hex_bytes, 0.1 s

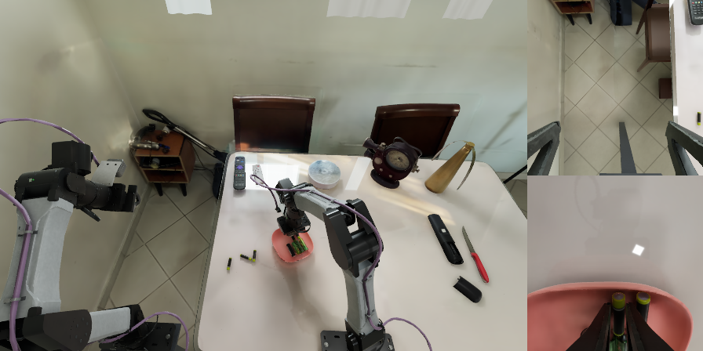R 107 864 451, 0 100 0, 93 -1 37, 12. L -389 580 402, 1 88 48, 100 2 -5, 90. Camera 885, 0 76 64, 100 0 0

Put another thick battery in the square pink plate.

7E68237578037EE7F0DBD800800800800800800000
